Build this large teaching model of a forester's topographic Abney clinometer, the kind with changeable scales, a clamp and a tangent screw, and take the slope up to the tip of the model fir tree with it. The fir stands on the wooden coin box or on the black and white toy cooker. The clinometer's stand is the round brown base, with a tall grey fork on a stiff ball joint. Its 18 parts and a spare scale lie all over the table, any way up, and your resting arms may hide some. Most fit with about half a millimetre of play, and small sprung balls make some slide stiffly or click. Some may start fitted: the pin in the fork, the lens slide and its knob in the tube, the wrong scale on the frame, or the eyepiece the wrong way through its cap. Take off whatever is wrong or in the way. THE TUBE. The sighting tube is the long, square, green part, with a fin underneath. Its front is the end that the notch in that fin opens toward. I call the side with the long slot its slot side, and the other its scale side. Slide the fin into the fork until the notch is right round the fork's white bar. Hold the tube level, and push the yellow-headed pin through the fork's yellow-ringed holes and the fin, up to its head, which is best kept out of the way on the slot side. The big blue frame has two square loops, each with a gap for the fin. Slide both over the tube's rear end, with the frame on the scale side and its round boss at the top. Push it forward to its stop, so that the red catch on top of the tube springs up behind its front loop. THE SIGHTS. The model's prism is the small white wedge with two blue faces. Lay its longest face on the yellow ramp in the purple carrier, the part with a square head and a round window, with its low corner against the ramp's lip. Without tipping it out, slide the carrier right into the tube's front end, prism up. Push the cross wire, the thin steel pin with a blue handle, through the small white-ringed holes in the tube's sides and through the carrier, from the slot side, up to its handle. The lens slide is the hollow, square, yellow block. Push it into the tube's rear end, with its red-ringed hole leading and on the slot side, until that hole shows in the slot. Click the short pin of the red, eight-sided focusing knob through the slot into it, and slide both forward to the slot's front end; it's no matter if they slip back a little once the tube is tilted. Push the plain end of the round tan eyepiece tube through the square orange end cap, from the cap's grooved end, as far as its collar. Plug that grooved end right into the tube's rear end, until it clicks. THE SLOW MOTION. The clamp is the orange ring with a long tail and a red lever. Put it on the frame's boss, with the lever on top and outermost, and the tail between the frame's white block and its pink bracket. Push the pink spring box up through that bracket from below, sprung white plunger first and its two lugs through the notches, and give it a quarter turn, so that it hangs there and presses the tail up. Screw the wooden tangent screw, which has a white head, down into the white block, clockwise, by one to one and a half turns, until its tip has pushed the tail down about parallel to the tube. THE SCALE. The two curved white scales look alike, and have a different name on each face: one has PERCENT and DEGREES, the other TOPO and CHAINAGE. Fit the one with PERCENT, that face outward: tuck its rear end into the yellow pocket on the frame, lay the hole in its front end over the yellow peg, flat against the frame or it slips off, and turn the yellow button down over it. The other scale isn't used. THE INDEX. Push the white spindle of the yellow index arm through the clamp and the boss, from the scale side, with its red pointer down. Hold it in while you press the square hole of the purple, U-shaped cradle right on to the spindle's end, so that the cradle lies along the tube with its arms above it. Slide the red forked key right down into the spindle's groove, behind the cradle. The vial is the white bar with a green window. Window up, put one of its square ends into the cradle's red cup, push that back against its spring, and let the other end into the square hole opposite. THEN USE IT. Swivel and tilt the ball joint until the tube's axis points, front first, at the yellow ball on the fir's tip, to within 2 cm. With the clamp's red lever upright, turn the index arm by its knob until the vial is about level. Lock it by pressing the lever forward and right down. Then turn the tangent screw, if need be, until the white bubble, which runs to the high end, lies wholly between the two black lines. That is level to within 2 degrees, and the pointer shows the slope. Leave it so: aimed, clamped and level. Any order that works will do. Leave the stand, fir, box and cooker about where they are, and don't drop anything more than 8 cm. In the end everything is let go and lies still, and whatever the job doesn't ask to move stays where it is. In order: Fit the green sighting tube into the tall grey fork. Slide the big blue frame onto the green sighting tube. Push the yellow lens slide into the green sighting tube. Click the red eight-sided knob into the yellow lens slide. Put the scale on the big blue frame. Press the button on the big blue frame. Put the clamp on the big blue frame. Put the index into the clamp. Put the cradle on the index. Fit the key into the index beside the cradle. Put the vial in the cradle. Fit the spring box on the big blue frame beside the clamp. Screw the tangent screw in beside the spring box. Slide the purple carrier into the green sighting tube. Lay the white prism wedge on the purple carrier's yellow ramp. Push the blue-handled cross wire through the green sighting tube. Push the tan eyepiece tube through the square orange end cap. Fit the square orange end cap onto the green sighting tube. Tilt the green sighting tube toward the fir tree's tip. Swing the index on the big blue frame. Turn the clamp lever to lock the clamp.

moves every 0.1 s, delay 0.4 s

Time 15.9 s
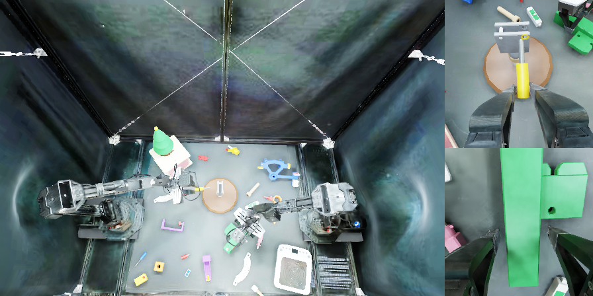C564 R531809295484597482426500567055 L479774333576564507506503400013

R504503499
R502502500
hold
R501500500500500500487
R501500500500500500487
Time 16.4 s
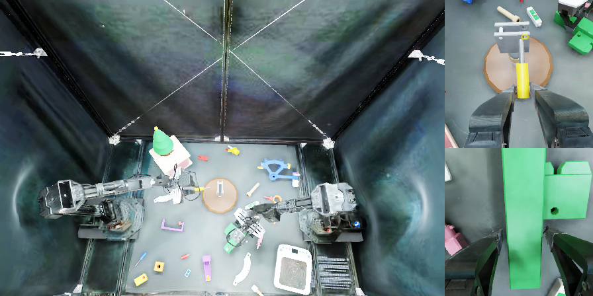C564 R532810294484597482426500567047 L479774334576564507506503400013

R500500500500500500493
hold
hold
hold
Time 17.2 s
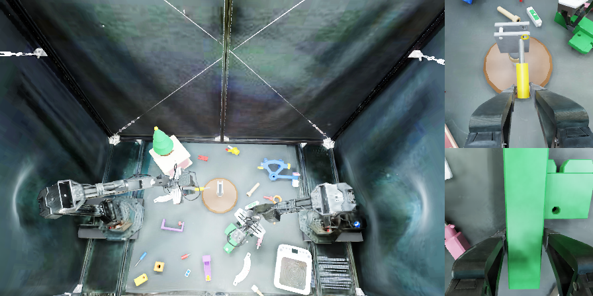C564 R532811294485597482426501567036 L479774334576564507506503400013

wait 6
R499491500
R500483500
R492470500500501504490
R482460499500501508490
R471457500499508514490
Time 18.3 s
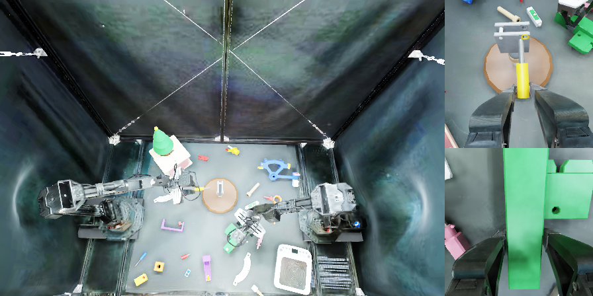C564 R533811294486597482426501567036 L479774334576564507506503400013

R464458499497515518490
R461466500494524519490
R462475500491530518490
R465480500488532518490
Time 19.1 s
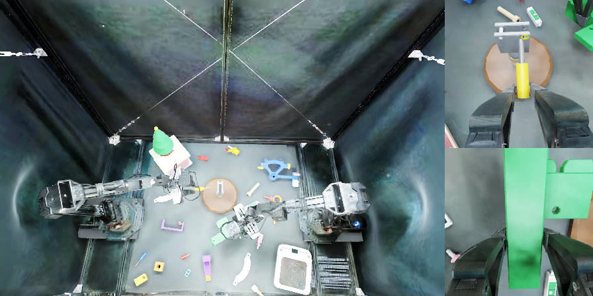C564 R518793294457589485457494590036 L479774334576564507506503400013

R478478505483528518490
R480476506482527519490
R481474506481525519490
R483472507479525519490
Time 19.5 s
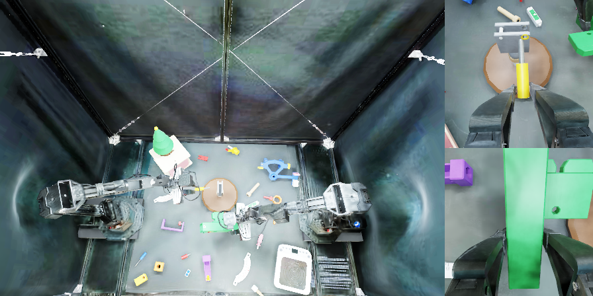C564 R510789295437577489495509599036 L479774334576564507506503400013

R485470508478525520490
R488469510477523520490
R490468510477521521490
R492466511477519522490
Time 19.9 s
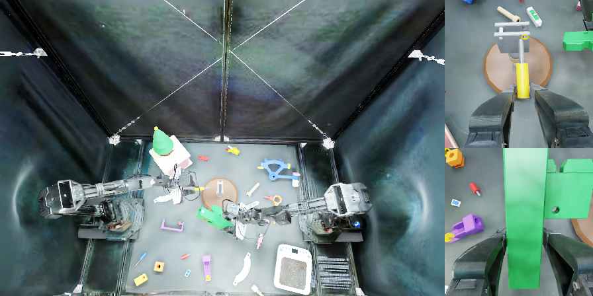C564 R504783297421561496523536591036 L479774334576564507506503400013

R494465510477517523490
R497464511477516523490
R500464511476515523490
R503464511476513524490
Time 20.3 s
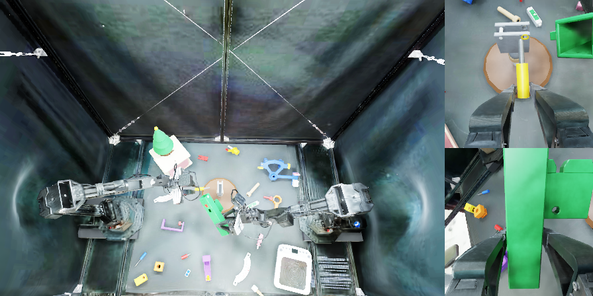C564 R500775300410543505535568565036 L479774334576564507506503400013

R505464511476512525490
R507473511477510525490
R508482511478509524490
R506509506489505514490
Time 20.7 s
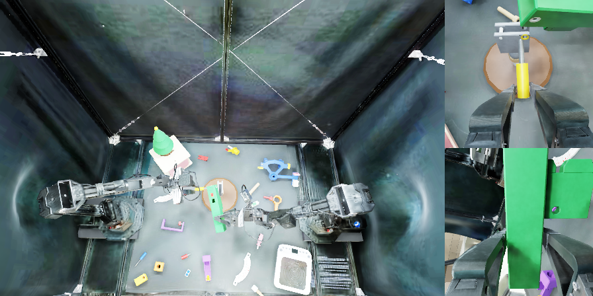C564 R499765303403522514525592531036 L479774334576564507506503400013

R503530502498502506490
R502535499
R502530498
R502519504502498500490
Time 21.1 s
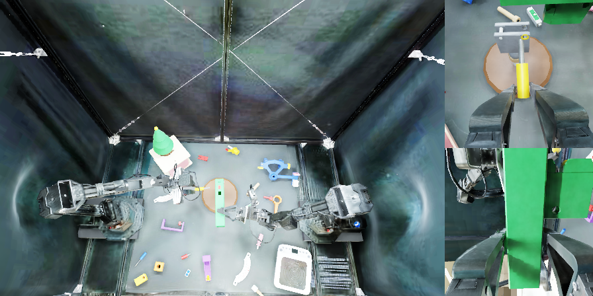C564 R501759307403501522501600501036 L479774334576564507506503400013

R502512510
R502505512
R502503509
R502501503
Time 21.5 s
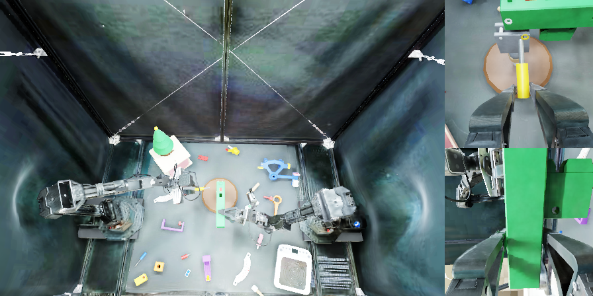C564 R501769306402500522500600501036 L479774334576564507506503400013

hold
R501501501
hold
R501501502
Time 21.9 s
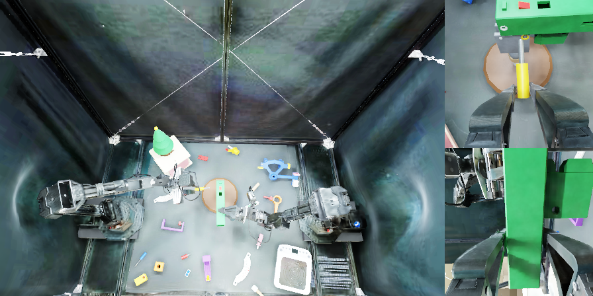C564 R501770309402500521501600501036 L479774334576564507506503400013

R501501502
R501501502
hold
hold
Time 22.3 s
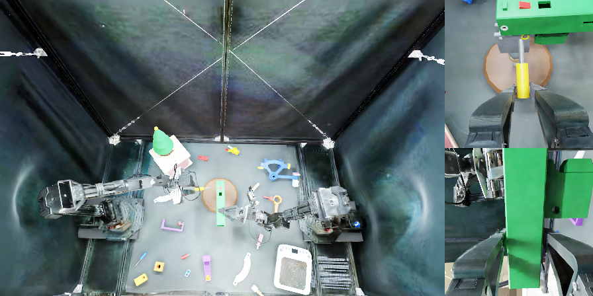C564 R501771309402500521500600502036 L479774334576564507506503400013

hold
R500499500500500501490
R500497502
R500497501
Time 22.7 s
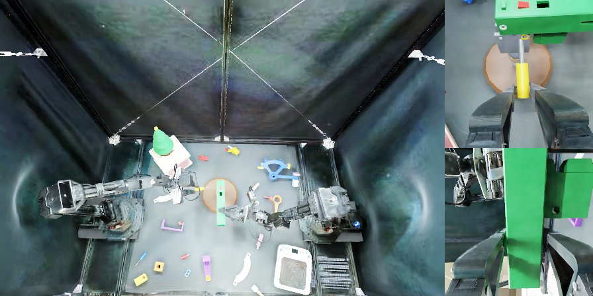C564 R502771309402500521500600502036 L479774334576564507506503400013

hold
hold
hold
R500498500
hold
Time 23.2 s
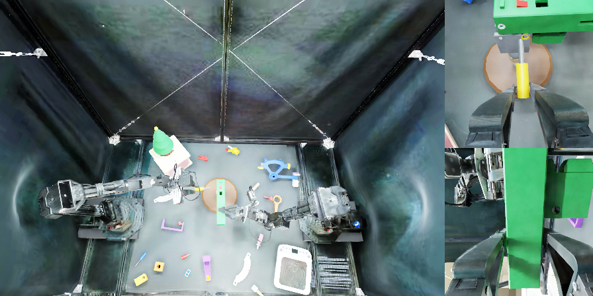C564 R502771310402499522500600503036 L479774334576564507506503400013

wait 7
R499498501500500502490
R499497501
R499499502
hold
hold
hold
hold
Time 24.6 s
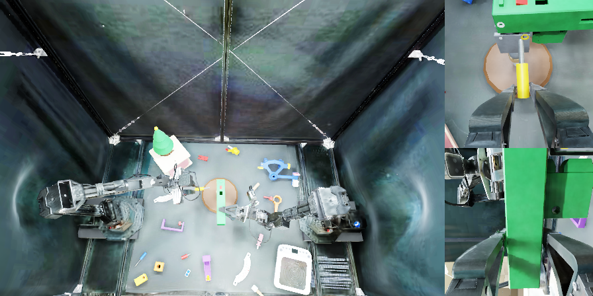C564 R502770310402498522498600502036 L479774334576564507506503400013

hold
hold
hold
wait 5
R499499501
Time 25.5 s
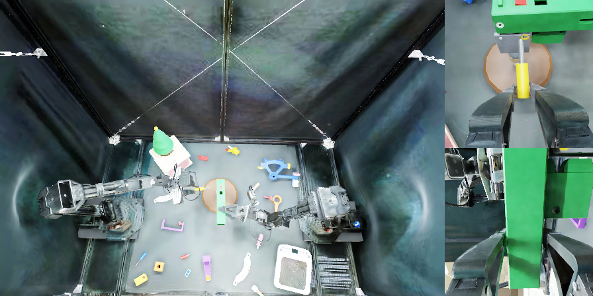C564 R502770310402498521498600502036 L479774334576564507506503400013

R499499502499499500490
R499500504
R500500505
R500500506
R500500506
R501501508
R501500508
R501500511
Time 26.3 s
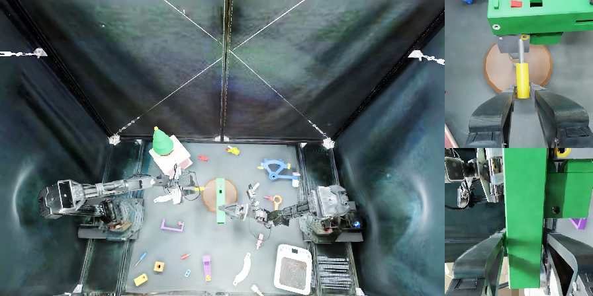C564 R501770312402498521498600502036 L479774334576564507506503400013

R501500514
R501500517
R502501519501503499490
R502500519501504500490
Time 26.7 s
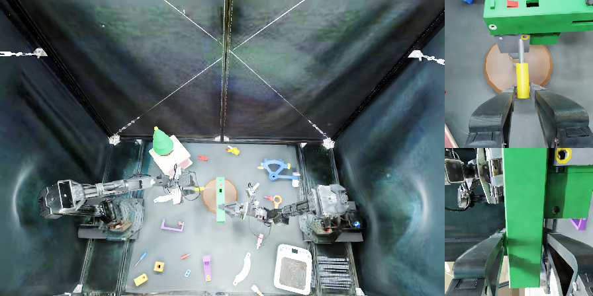C564 R501770313402498519498600501036 L479774334576564507506503400013

R502499519500504500490
R501501513
R501500511
R501500508
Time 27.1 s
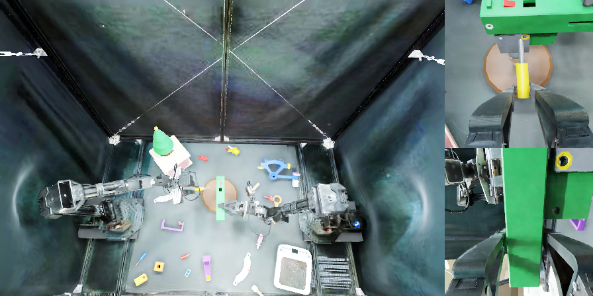C564 R501770316402498519498600502036 L479774334576564507506503400013

R501500506
R501500506
R501501505
R501500505
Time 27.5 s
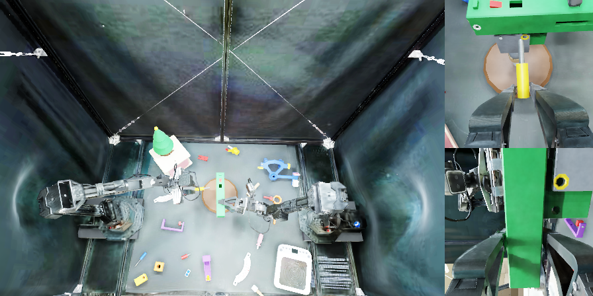C564 R501770318402498520498600502036 L479774334576564507506503400013

R501500504
R501500504
R501499503
R501501503
R501501503
R501500502
R501501502
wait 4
R501500505
R500499509
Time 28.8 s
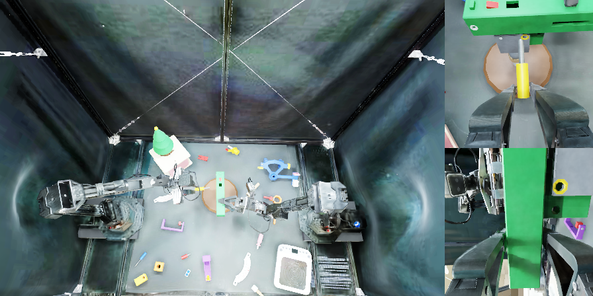C564 R501770319402498521498600502036 L479774334576564507506503400013

R500499512
R500499513
R500500514
R499499516
R500498517
R499499515
R499500508
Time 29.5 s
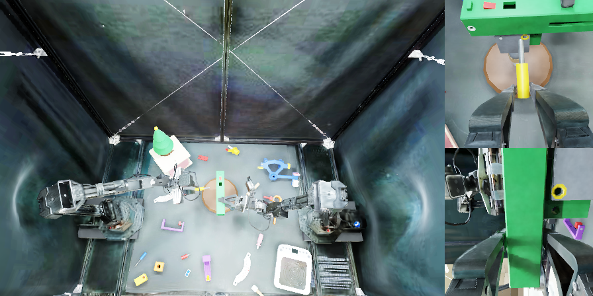C564 R501770320402498519499600502036 L479774334576564507506503400013

R499499505
R499499503
R499499502
R498499503
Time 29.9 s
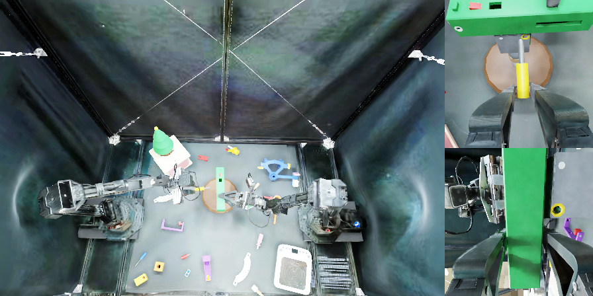C564 R501770325402498521499600502036 L479774334576564507506503400013

R498500503
R499499503
R499499503
R499499503
R499500502
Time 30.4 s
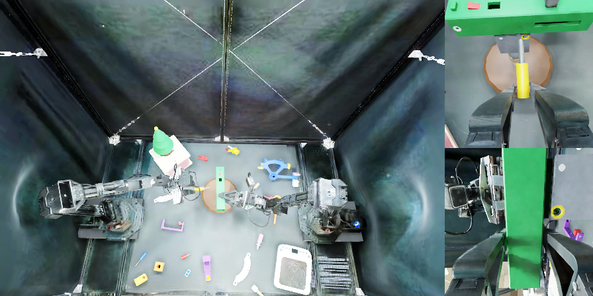C564 R501770325402498520499600502036 L479774334576564507506503400013

hold
R499499503
hold
R499500503
R499500502
R499499502
R500499502 L501508496497502507490
R500500502 L502516491495504515490
L500520494497503519490
L497521499500502521490
L498513502502501514490
L505502504503500511490
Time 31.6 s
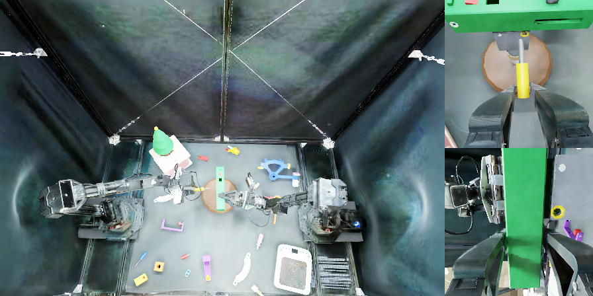C564 R501770325402498520499600502036 L479776332571570503505499400013

L510495505503499509490
L510494504503499507490
L509494503502500503490
L510493501
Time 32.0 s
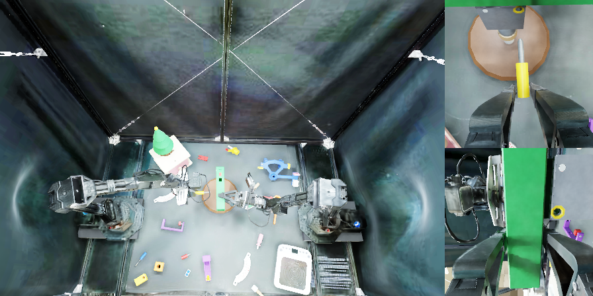C564 R501770325402498520499600502036 L478782332555583502505499400013

L510493501
L510494499
L510493499
L509494499
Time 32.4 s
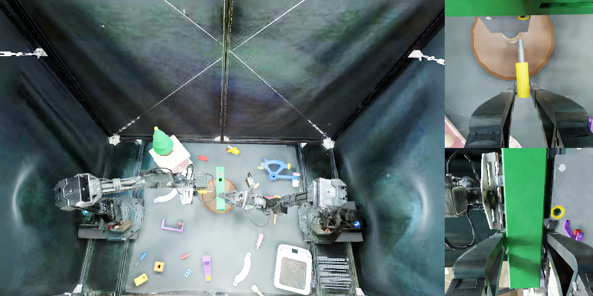C564 R501770325402498520499600502036 L481781333550587504505501400013

L507494500
L504496501
L503496500
L503496500
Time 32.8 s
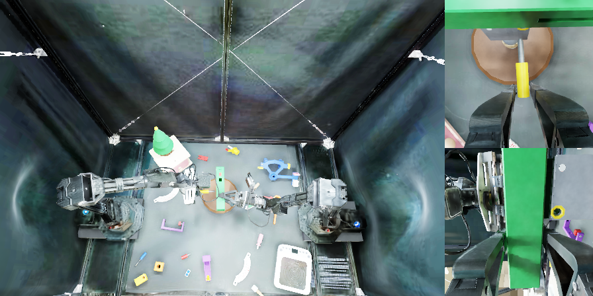C564 R501770325402498520499600502036 L484780332550587503505501400013

L503496500
L503496500
L502497500
L501497500
hold
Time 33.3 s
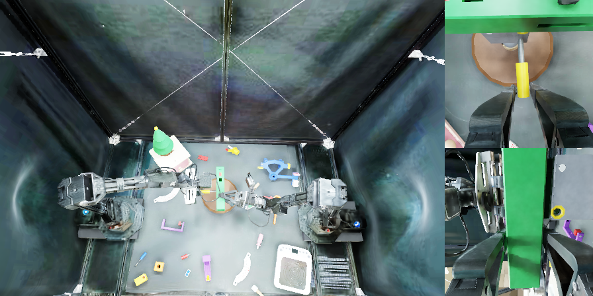C564 R501770325402498520498600502036 L484780332550587503505501400013

hold
L501497500
L501497500
L502499500
L502499500501500499490
L503499500
L503500500
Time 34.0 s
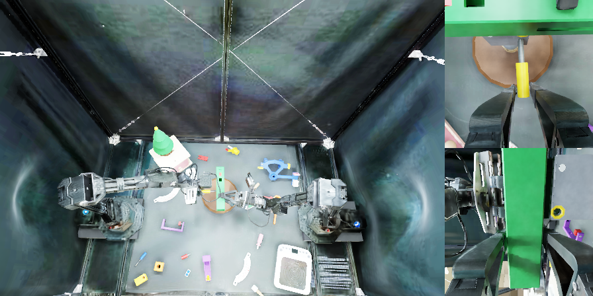C564 R501770325402498520498600502036 L485779332550586504506501400013

L503501500
L503501500
L505501501
L507501501
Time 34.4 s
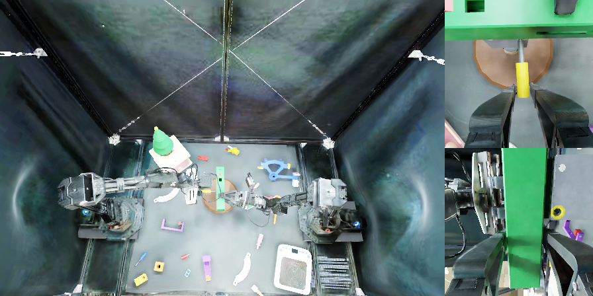C564 R501770325402498520498600502036 L486779332551586504505502400013

L506500501
L504499502
L503499502
L503499502
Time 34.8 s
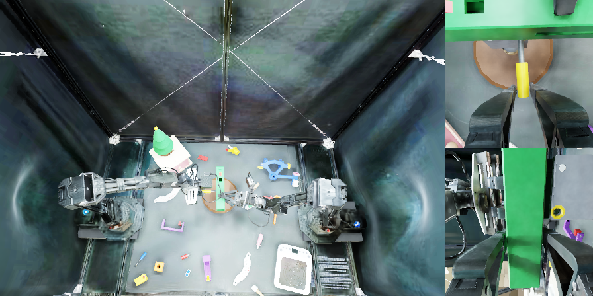C564 R501770325402498520498600502036 L486779332550586504505502400013

L503499502
L502499502
L501499502
hold
hold
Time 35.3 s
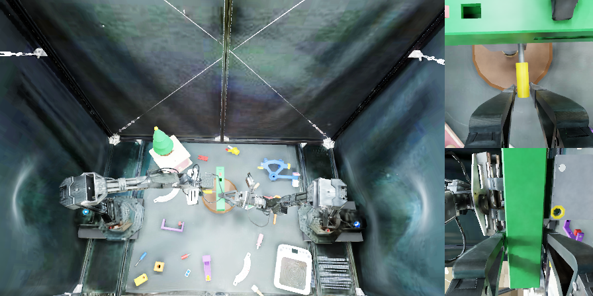C564 R501770325402498520498600502036 L487779332550586504505502400013

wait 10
L501500501499501500490
L502501501
L502500502
L500502503500500500490
L500500502
L500500501
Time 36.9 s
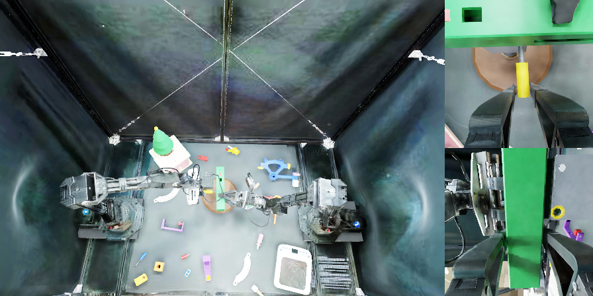C564 R501770325402498520498600502036 L488779332551586504504502400013

L500501500
L500502499
L501502499
L502503500
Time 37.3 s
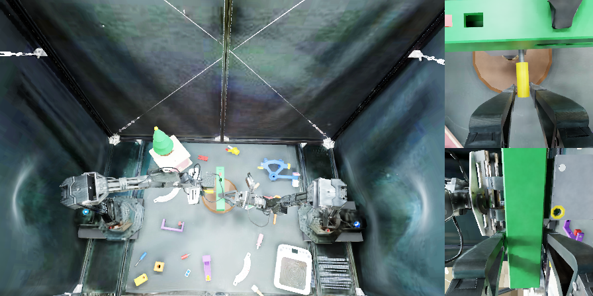C564 R501770325402498520498600502036 L488778332552586503504501400013

L502504501
L501504502
L504503501
L506501500
L505503500
L503503500
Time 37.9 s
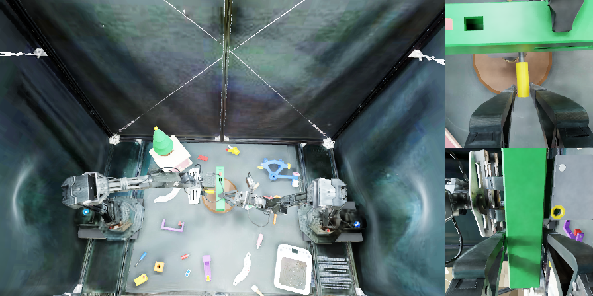C564 R501770325402498520498600502036 L489778332552585503504501400013

L502502501
L501501502
L501501501
L501500500
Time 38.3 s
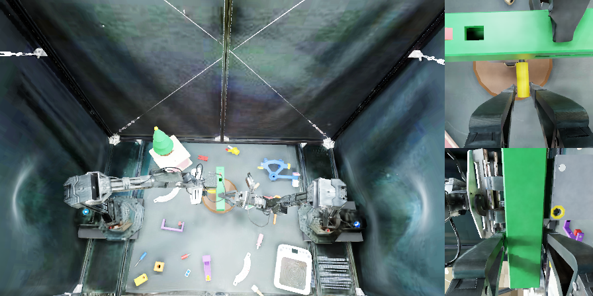C564 R501770325402498520498600502036 L491778332552585503504502400013

L502501499
L502501499
L503502499
L503503499
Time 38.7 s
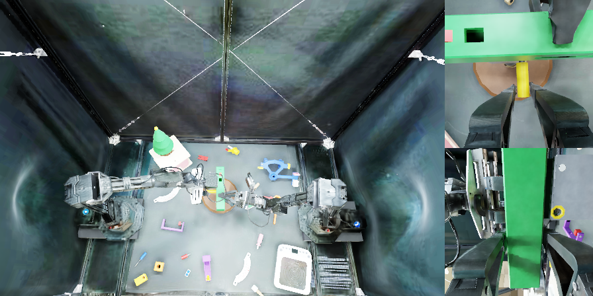C564 R501770325402498520498600502036 L491778332552586503504502400013

L503504500
L504503501
L505502501
L507501500
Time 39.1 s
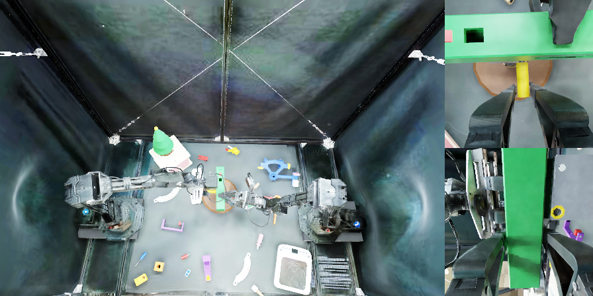C564 R501770325402498520498600502036 L492779332551586503504502400013

L505501500
L504501500
L504501500
L504500500
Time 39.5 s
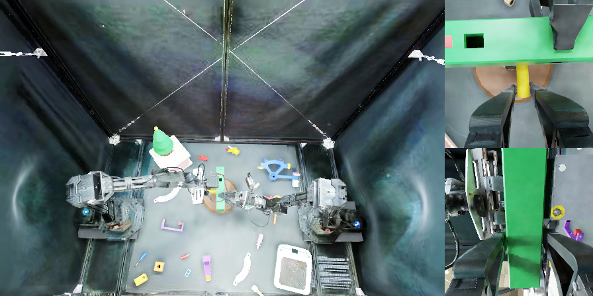C564 R501770325402498520498600502036 L493779332551586503504502400013

L504500500
L504501500
L503501499
L504500500
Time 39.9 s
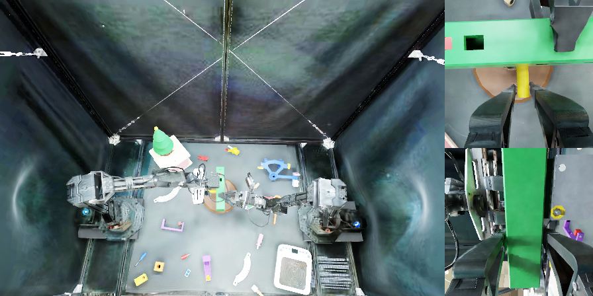C564 R501770325402498520498600502036 L493779333551586503504502400013

L504501500
L504501500
L503501499
L503501500
L503501500
L504500500
R500500500500500500514 L504500500500500499518
R500500500500500500507 L504501500500500499518
R500500501500500500505 L503501499500500500513
R499501489500497499500 L498504498
R499500490 L496504497
R499501490 L497504498
R498500490 L498502498
R510500490 L492494498
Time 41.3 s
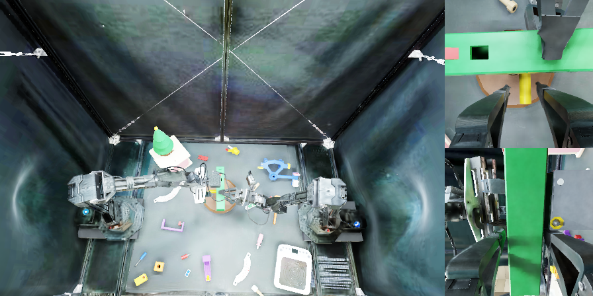C564 R501770328403498523498600502043 L495778333553585504504502400029

R520500489 L486485499
R531502489501498500500 L482478500
R537504488501498499500 L480477501
R539510487500498496500 L485486502
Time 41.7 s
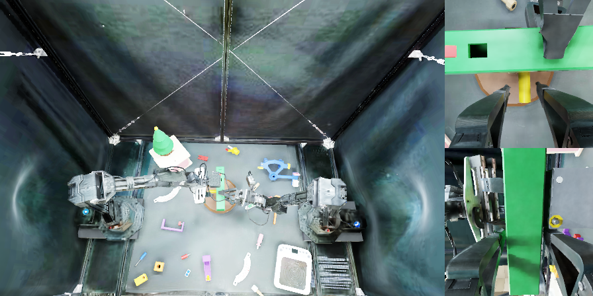C564 R502770327402498522499600502043 L494778333551586503504502400029

R539515485500498493500 L491495501
R532515487499498493500 L494500500
R527516499502501490500 L495501500
R524517511504504487500 L495501500
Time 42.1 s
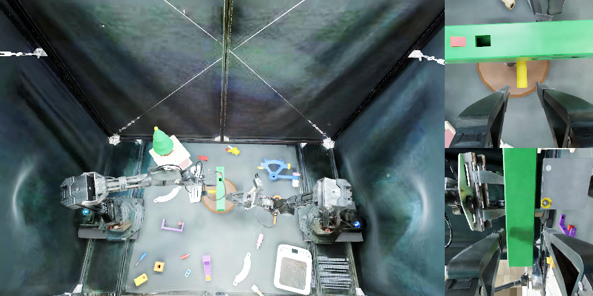C564 R513771324402500521500600502043 L490771333552585503504501400029

R517517526507507484500 L495501500
R510515538508509482500 L497502500
R508512543508509481500 L498500501
R507509544508509482500
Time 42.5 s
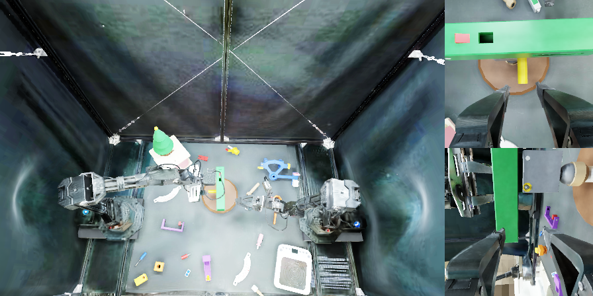C564 R522776322403510520511599505043 L489771333552586503504501400029

R505504529505506489500
R507503528504505489500
R510502533505505486500
R509501528504505489500
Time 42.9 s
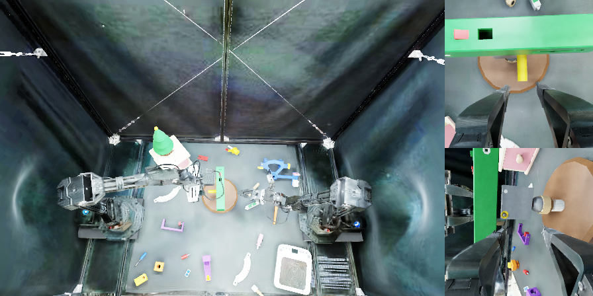C564 R525781336409528532534593514043 L488771333551586503504501400029

R512499529503505488500
R516499531504504485500
R514499527503504488500
R517498526502504488500
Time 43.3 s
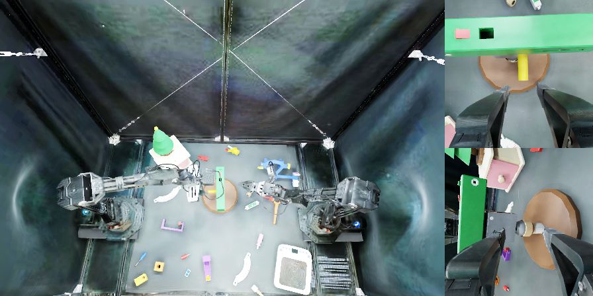C564 R528782346417539539548586517043 L488771333551586503504501400029

R521495527502503486500
R519495525502503488500
R523493524501503488500
R526492523501502486500
